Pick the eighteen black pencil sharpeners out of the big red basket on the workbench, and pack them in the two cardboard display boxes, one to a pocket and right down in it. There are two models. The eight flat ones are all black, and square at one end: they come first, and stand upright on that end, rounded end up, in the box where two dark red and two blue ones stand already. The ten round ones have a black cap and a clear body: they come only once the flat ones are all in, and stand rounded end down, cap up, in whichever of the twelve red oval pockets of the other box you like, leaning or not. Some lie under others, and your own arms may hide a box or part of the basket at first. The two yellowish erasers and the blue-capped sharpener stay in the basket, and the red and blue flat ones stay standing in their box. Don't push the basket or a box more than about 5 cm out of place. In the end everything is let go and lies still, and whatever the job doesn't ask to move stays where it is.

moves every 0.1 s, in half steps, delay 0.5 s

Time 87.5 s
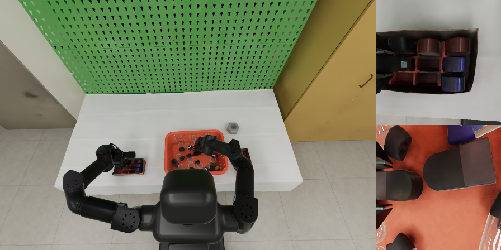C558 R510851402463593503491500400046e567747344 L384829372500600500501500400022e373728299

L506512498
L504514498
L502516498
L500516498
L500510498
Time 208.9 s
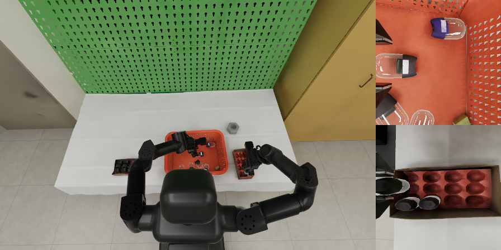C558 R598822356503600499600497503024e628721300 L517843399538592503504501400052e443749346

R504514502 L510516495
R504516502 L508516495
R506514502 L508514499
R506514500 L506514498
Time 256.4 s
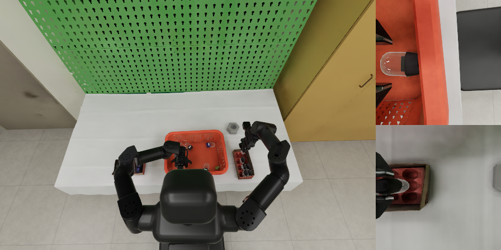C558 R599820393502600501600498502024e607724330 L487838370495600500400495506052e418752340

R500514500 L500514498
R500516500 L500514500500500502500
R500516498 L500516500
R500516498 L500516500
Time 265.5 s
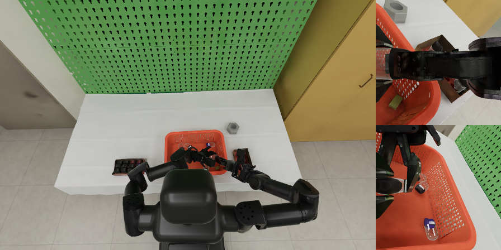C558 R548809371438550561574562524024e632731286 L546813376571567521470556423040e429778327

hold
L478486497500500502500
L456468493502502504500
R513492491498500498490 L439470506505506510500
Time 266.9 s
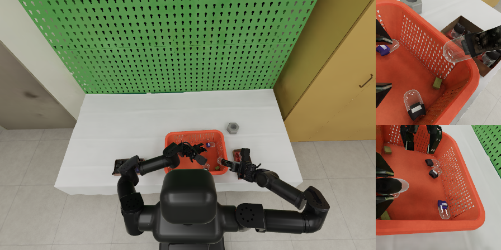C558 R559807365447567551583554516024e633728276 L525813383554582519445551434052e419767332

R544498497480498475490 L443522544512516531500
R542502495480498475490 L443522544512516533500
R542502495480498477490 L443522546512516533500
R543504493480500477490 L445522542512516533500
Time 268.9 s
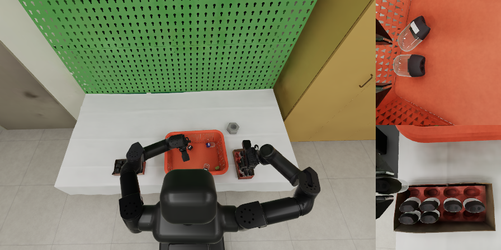C558 R591815356499600501600501502024e629726296 L486836412492593536404502474052e428751344

hold
hold
hold
hold
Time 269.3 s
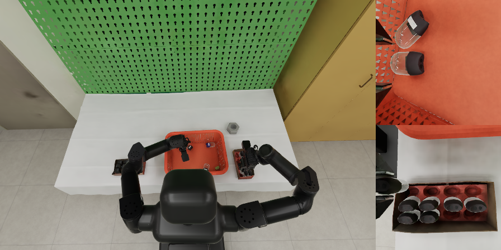C558 R591817356500600500600500503024e629727297 L485838413491593536403500474052e430751344

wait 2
R502504504500498498490 L500506502
R504510506502498496490 L500510504
R504512504 L500514506
R502514500 L500514506
R500514500 L500514506
R500514500 L498512504
R502514500 L498512504
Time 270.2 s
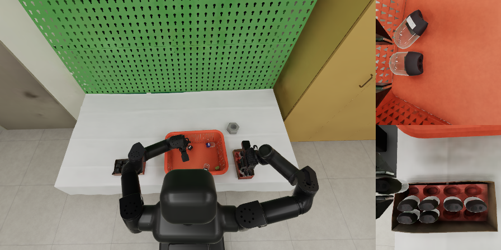C558 R591818357501600501600499503024e629727298 L485839413491593536403501475052e430752344

R502516500 L498514506
R502516500 L500514506
R500516500 L500512504
R502514502 L500512504
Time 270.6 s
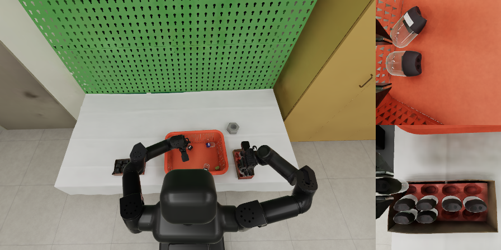C558 R592821357502600501600498503024e629727298 L485842414491593536403501475052e432753344

R504514500 L498514506
R504514500 L498514506
R504514500 L498512506
R506514500 L500512504
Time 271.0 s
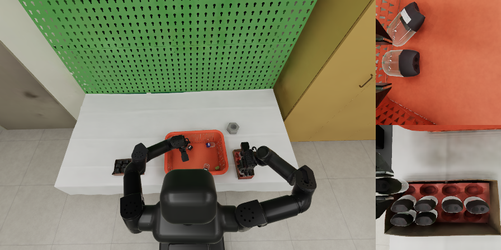C558 R592824357502600501600498503024e628728299 L484844415491593536403501475052e434754344

R506514500 L500514504
R506514500 L500516502
R506514502 L498514504
R506516502 L500512504
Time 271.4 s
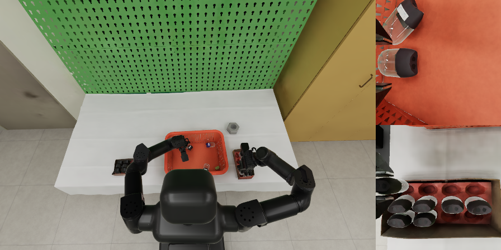C558 R592826357502600501600498503024e628729300 L484847416491593536403501475052e436755344

R504516500 L500512504
R502514500 L500508504
R502514500 L500504502
R502514500
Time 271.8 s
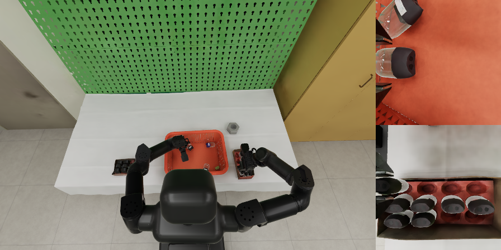C558 R593829357502600501600498503024e628730300 L484849417491593536403501475052e438756343

R502516500 Le496508496
R502510500 Le496508496
R502504500
hold
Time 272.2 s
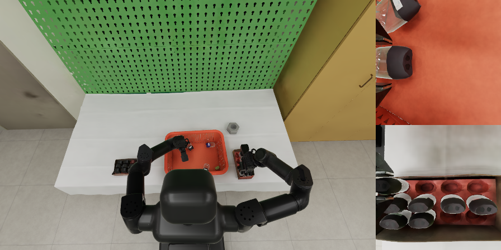C558 R593832357502600501600498503024e627730301 L484851418491593536403500475052e440756343

L496498504
L498498502
hold
hold
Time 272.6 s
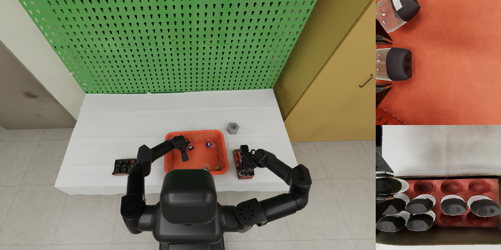C558 R593834357502600501600498503024e627731302 L484851418491593536403501475052e440757343

hold
hold
R500500500500498500532 L500500500500502500460
R500500500500498500532 L500500500500502500460
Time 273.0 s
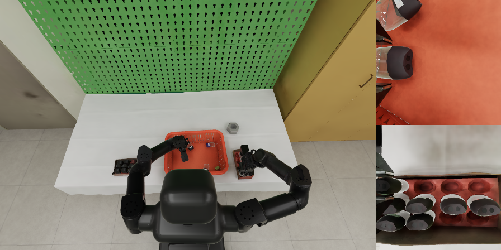C558 R593834357502600501600498503024e627731302 L484851418491593536403500474052e440757343

R500500500500500500527 L500500500502500500460
R500498500500500500510 L500500500502500500460
L500500498500500500460
L500500500500500500460
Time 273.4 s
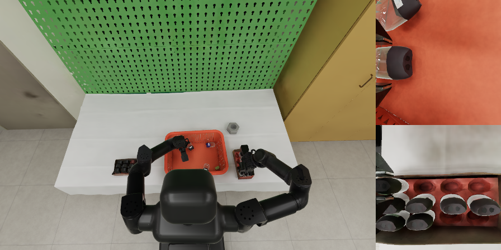C558 R594834357502600501600498503025e627731302 L484851418491593536403500475047e440757343

hold
hold
R500470500
R500440500
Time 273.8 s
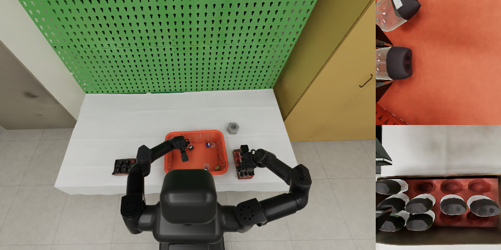C558 R593834357502600501600498504054e627731301 L484851418491593537403501475041e439758343

R498450506
R487440509504502504500 L502466494
R476418506503502508500 L505432486498498498490
R461424515507504513500 L524426478495490488490
R449448517509504517500 L536438470491482481490
R465476508505502510500 L530466476493488485490
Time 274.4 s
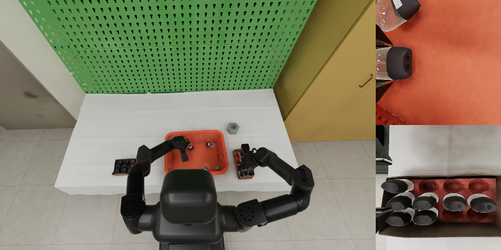C558 R594828357502600501600498504054e628729300 L484851418491593537403501475041e438757343

R463480510505504510500 L530478474491486483490
R451478511507506517500 L536480464485480479490
R441474512509506519500 L547476459484478475490
R443476512509506519500 L547476459486476475490
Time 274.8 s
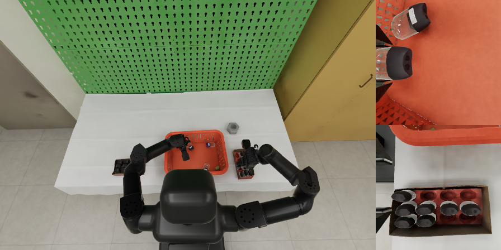C558 R588815358495600503600505501054e629726297 L486841414493594533405503469040e432755343

R439476512507504518500 L545476459486476475490
R441476512507506518500 L547476457484476475490
R439474512509506519500 L547476459484476475490
R441476508509506519500 L547476457484476475490
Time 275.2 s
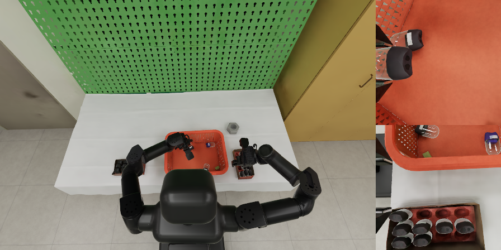C558 R579810360486599508599515498054e630726295 L493835408502597525411513457040e429756342

R441476508507504518500 L547476457484476477490
R441476510507504518500 L547476457484476477490
R441476512507506518500 L549474457484476475490
R439476508507506518500 L549474455486478473490
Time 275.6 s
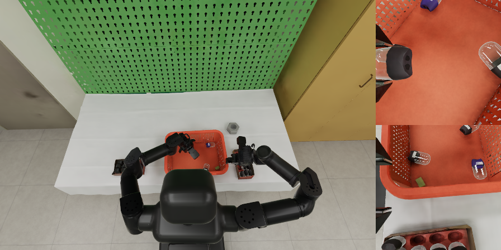C558 R567805363473595515596528495054e630726295 L502830400515598516423522440040e426759339

R439480510507504518500 L549474457486476475490
R437484510507504518500e495518510 L547476457484476475490e510542473
R441504512505504512500e493524520 L549474457484478475490e512542471
R447522510503502510500 L545478459486480477490
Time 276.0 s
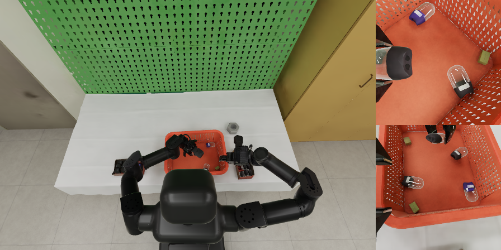C558 R556800366462590521591541493054e630726295 L511826392529595509440525424040e426764336

R462522505502500506500 L534484472491486483490
R476522506 L525488480493490487490
R482526507 L519488483495492490490
R484526505 L517488485497492492490
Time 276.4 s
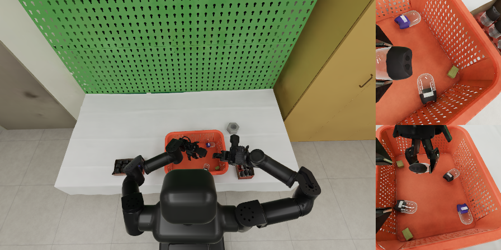C558 R544796369452583528585552492054e629727296 L520821384543590505458525413040e426770332

R488522503 L515492489496494494490
R490518503 L513492491496496494490
R492516505 L511492493496496494490
R492516503 L511492493498496494490
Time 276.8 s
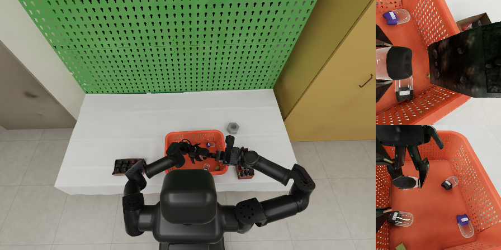C558 R537800371449581530583555493054e627731301 L525818379552585504470523407040e428776328

R492516503 L511494493498496494490
R492516503 L511494493498496496490
R496510502 L508496495e500496504
R498504500 L506494498
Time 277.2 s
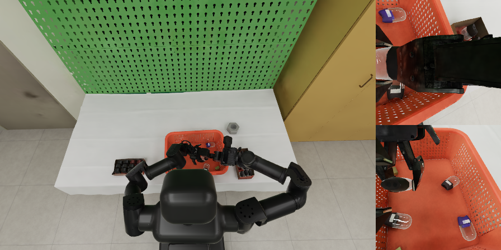C558 R534804372449581529583555493054e626732304 L527817377555583504475521406040e429777327

L500496502
L500496502
hold
hold
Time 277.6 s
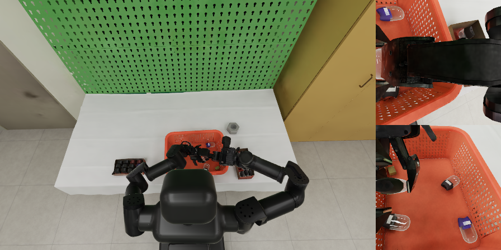C558 R533806373449581529583555493054e625734305 L529816376557582505478520405040e429779326

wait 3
R500502500500500500460
R500502500500500500460
R500502500500500500460
R500500500500500500475
R500500500500500500477
